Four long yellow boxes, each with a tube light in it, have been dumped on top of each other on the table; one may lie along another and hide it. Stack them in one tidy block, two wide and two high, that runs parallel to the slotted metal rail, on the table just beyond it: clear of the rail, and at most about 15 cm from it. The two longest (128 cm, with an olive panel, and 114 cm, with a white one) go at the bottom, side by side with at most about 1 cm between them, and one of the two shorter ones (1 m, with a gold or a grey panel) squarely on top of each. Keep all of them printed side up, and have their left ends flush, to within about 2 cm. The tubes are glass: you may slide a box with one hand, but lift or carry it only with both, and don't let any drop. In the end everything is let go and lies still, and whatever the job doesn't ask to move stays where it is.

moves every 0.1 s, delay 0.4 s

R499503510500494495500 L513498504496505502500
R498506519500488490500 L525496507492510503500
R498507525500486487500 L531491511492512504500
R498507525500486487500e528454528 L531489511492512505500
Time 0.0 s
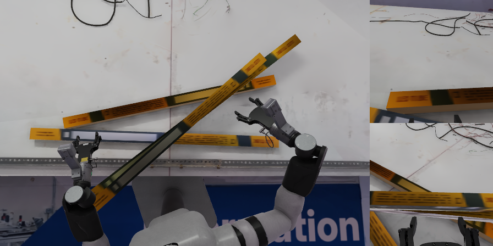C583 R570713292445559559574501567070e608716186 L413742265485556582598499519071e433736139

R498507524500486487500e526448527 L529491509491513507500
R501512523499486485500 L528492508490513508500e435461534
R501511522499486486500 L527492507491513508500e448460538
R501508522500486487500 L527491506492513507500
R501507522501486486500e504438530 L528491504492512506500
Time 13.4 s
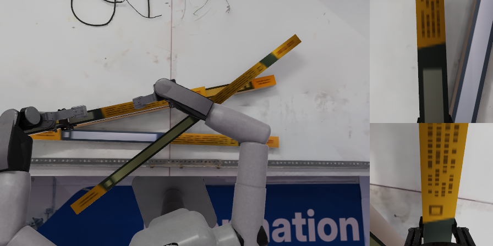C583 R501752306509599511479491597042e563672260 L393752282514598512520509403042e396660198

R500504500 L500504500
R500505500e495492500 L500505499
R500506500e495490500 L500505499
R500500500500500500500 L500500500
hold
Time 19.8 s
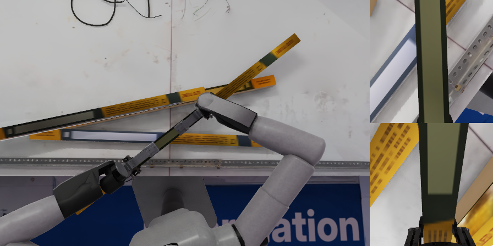C583 R536754293509599511440496580042e592653248 L460756234508599510560503420043e393656192

R500500500500501500494 L500500500500500500494
R500500500500500500504 L500500500500500500504
hold
hold
R499490497500501500500 L496490500500501500500
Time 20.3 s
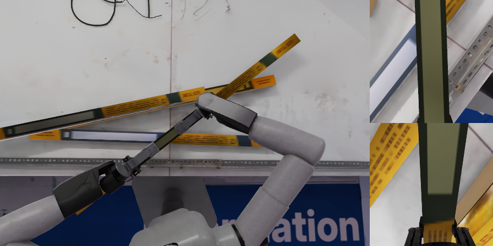C583 R536754293509599511440497580042e592653248 L460756234508599510560503420042e393656192

R498480494500502500500 L493480501500502500500
R491480480500509500500 L474480505501509500500
R485486466500516500500 L457486508500515500500e490472470
R480493456500517501500 L451492507498517500500e494469472
R478495455500516501500 L449493512500519501500e496476477
R478498453499516501500 L454496512499518500500
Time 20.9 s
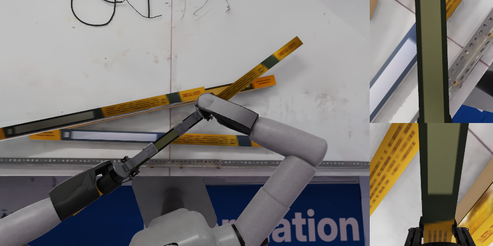C583 R536751290510599509443498582042e592652248 L458752234509599510557503418042e391653189

R479500453499515501500 L459498512499516500500
R479502453499515501500 L463500514499517500500e496505494
R478502452499516500500 L466501515499517501500e494513498
R481503456501518498500e458459508 L475505515499515499500
R483505453502521497500e457468509 L479508514499515499500
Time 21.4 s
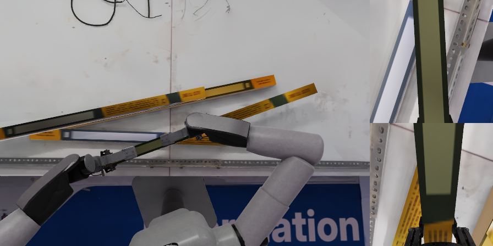C583 R527748268512599504474499597042e591653248 L436750240511599505528501404043e388644179

R489513461502518496500e459477508 L488515508499510500500
R495519471502514496500e462484508 L495521502499504500500e496521504
R500515483502509496500e473490506 L501515499e495519500
R503507495502503497500e486495502 L504505499
hold
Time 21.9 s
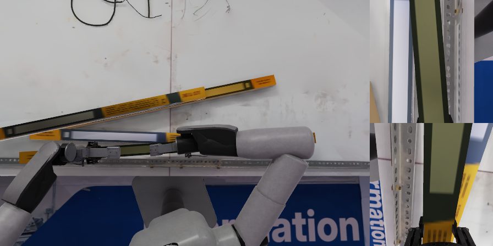C583 R517751251508600498493503600042e582648252 L421751247512599500500500400043e388647179

R499499502
R499499502
R499499502
R499499502
R499499502
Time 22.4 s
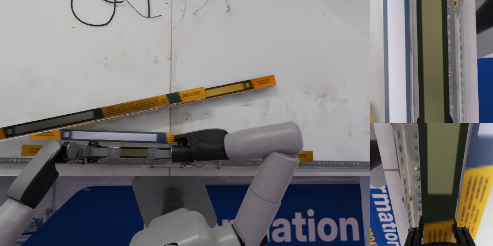C583 R517756245512599498504502600042e574644254 L421756247512599499497499400043e387652180

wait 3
R500501501 L501502499
R500503501 L501504499
R500504501 L501505499
R500504500e493495500 L501505499
R500504500e492493500 L500504499e498508499
R500502502500499499500 L500504500e498509498
R500503502 L501504500
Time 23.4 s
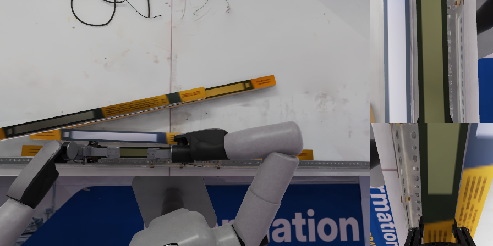C583 R517756245512599499503501600042e573644254 L421756247512599499498499400043e387653180

R500504501 L501504500
R500505500 L501504500
R500504500 L501504500
R500504500 L501504500
R500504500 L501504500
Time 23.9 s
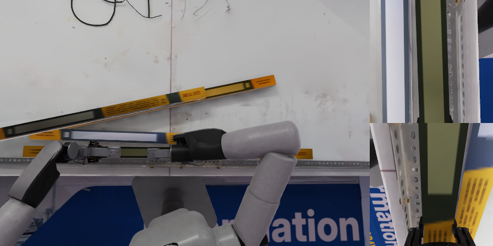C583 R517757246512599499502501600042e571642254 L421758247512599499498499400043e386655180

R500505500 L501505500
R500505500 L501505500499500500500
R500504499 L501504500
R500504499 L500504499
R500505500 L500504499e498506499
